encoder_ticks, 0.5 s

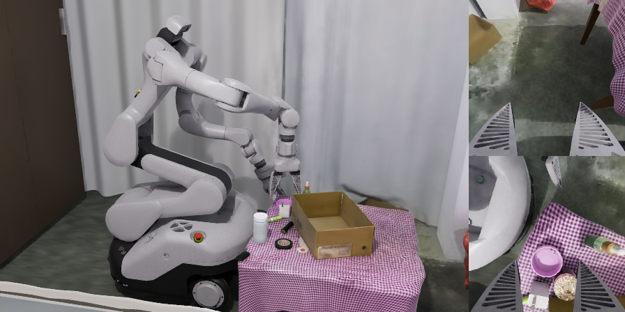R joints 30 -29 -106 -99 11 -49 60, 465 -62 57, 0 0 -100, 94 34 0, 108. L joints 67 1 1 -102 1 55 0, 433 230 -143, 50 1 -86, -2 -100 -2, 119. Base. Camera 680 -1846 878, -22 91 -34, 97 23 0
2393,1714,843,917,2172,1487,2733,108,2809,2054,2057,882,2057,2677,2048,119,0,0,2048

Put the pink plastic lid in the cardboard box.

2382,1726,819,948,2186,1506,2693,90,2809,2054,2057,882,2057,2677,2048,119,0,0,2048
